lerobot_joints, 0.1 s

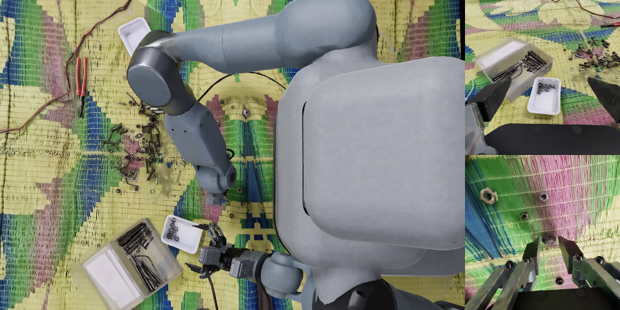R joints 4 91 -114 86 101 -37 27, 209 -11 18, -2 -8 -100, 99 -15 0, 28. L joints 116 -72 -28 -123 -10 15 -2, 292 202 223, 79 -14 -59, -18 -98 -1, 101. Camera 174 20 1358, 0 -6 -100, -100 0 0
{"right_j1.pos": 3.9, "right_j2.pos": 91.2, "right_j3.pos": -113.6, "right_j4.pos": 86.4, "right_j5.pos": 100.7, "right_j6.pos": -37.3, "right_j7.pos": 27.3, "right_grip.pos": 28, "left_j1.pos": 115.6, "left_j2.pos": -72.1, "left_j3.pos": -28.2, "left_j4.pos": -123.3, "left_j5.pos": -10.1, "left_j6.pos": 14.6, "left_j7.pos": -2.4, "left_grip.pos": 100}

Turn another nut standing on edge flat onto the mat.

{"right_j1.pos": 4.3, "right_j2.pos": 88.8, "right_j3.pos": -114.3, "right_j4.pos": 88.9, "right_j5.pos": 97.2, "right_j6.pos": -33.0, "right_j7.pos": 27.2, "right_grip.pos": 14, "left_j1.pos": 115.6, "left_j2.pos": -72.1, "left_j3.pos": -28.2, "left_j4.pos": -123.3, "left_j5.pos": -10.1, "left_j6.pos": 14.6, "left_j7.pos": -2.4, "left_grip.pos": 100}
